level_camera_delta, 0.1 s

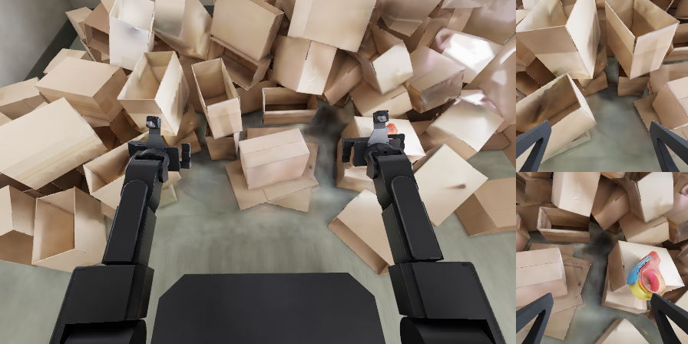R 297 504 399, 10 51 86, 99 -16 -2, 99. L -257 520 389, -11 55 83, 99 13 4, 99. Base. Camera 968, 0 86 51, 100 0 0

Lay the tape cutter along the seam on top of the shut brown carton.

R500500500 B509504500
